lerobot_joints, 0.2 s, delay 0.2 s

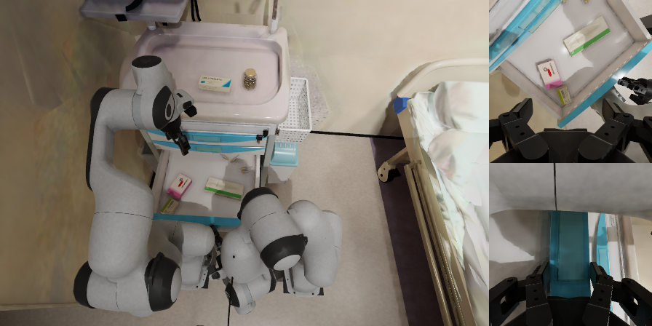R joints 77 28 38 -154 -98 69 37, 78 150 169, 87 48 9, -9 -1 100, 49. L joints -3 -43 4 -127 1 79 0, 281 269 493, -10 -3 -99, -69 -72 9, 85. Camera -174 28 1250, 47 1 -88, 6 -100 2
{"right_j1.pos": 77.2, "right_j2.pos": 27.7, "right_j3.pos": 38.4, "right_j4.pos": -154.1, "right_j5.pos": -98.2, "right_j6.pos": 69.1, "right_j7.pos": 36.8, "right_grip.pos": 58, "left_j1.pos": -2.9, "left_j2.pos": -43.2, "left_j3.pos": 4.5, "left_j4.pos": -127.1, "left_j5.pos": 1.4, "left_j6.pos": 78.5, "left_j7.pos": -0.4, "left_grip.pos": 100}

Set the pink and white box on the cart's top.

{"right_j1.pos": 78.0, "right_j2.pos": 28.0, "right_j3.pos": 39.3, "right_j4.pos": -153.7, "right_j5.pos": -98.0, "right_j6.pos": 69.0, "right_j7.pos": 36.6, "right_grip.pos": 10, "left_j1.pos": 0.5, "left_j2.pos": -47.9, "left_j3.pos": 4.0, "left_j4.pos": -141.2, "left_j5.pos": 3.8, "left_j6.pos": 87.4, "left_j7.pos": -4.0, "left_grip.pos": 100}
